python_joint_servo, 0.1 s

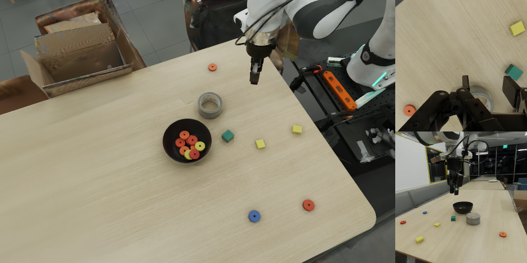R joints -1 1 0 -130 3 128 28, 501 7 230, -8 4 -100, 51 86 0, 44. Camera 838 505 958, -12 -44 -89, -96 29 -1
arm.servo_j([-0.011, 0.017, 0.006, -2.275, 0.053, 2.233, 0.494])
arm.gripper.move(0.044)

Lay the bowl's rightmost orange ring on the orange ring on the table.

arm.servo_j([0.000, 0.147, 0.014, -2.164, 0.030, 2.299, 0.698])
